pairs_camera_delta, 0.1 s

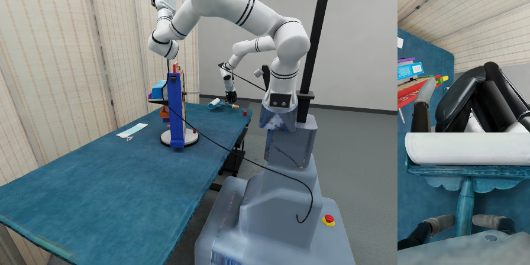R 215 -210 1573, -30 90 31, 33 -20 92, 24, tips -2 95 121, -15 116 149, -15 87 76, -34 79 72, -51 80 66. L -154 -483 866, -24 3 97, 21 -97 8, 88, tips 6 71 142, 17 149 151, 21 87 84, 37 78 73, 54 80 67. Camera 486, -1 -92 -40

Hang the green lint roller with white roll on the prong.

R: position x=-4 y=-19 z=-6 rotation rx=+0.4 ry=-0.4 rz=+0.3 grip=-24 | L: position x=+0 y=+0 z=+0 grip=+1 thumb thumb_x=+0 thumb_y=+0 thumb_z=+0 index index_x=+0 index_y=-1 index_z=+0 ring ring_x=+0 ring_y=+0 ring_z=+0
